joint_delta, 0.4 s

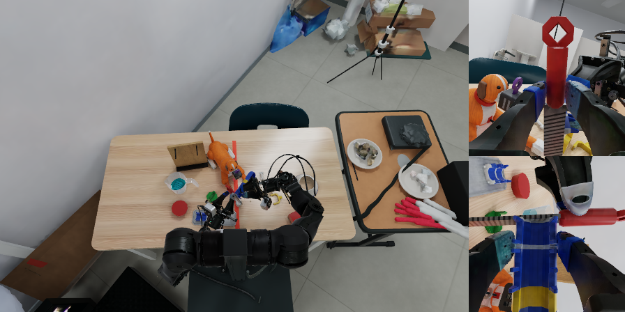R joints 42 30 -68 47 -42 -19 76, 268 -23 167, -16 95 -25, 14 28 95, 38. L joints 11 -19 36 75 -21 -11 -52, 259 19 200, 81 -51 30, -58 -76 29, 17. Camera -122 -6 1276, 46 1 -89, -2 -100 -1

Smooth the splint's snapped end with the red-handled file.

R498500498504498501502462 L500503507496503500507483
